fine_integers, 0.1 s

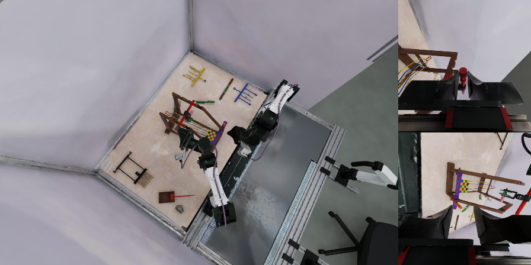R 115 -41 266, 46 46 -76, 76 23 61, 55. L 375 111 345, 99 13 -6, 6 4 100, 20. Camera 128 300 1298, 15 -24 -96, -84 -54 1
11527,-4110,26569,15574,23491,10290,5502,37507,11105,34458,11672,13641,12491,1961

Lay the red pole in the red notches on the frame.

11545,-3823,26339,15980,23496,10622,5604,37462,10836,34851,11833,13506,12692,0
